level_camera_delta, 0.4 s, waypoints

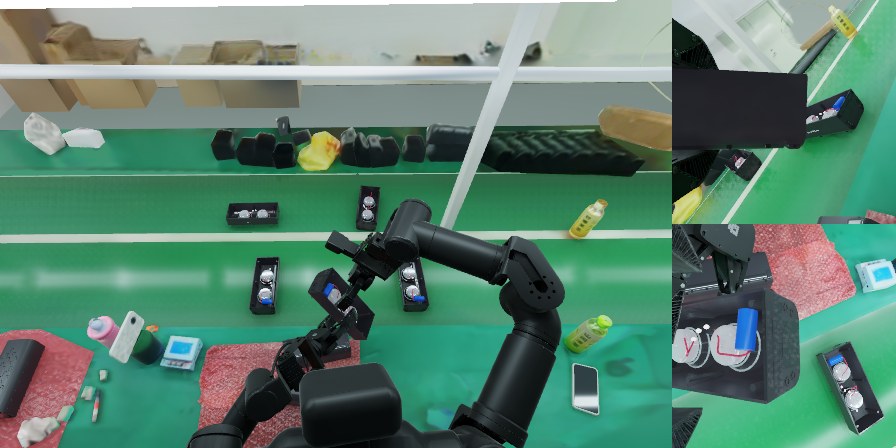R 13 913 499, -40 92 3, 36 13 92, 108. L 21 995 474, 55 31 78, -70 68 23, 63. Camera 1244, -1 77 64, 100 1 0

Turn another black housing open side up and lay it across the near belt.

R497505499500500500499 L500500500500500500460
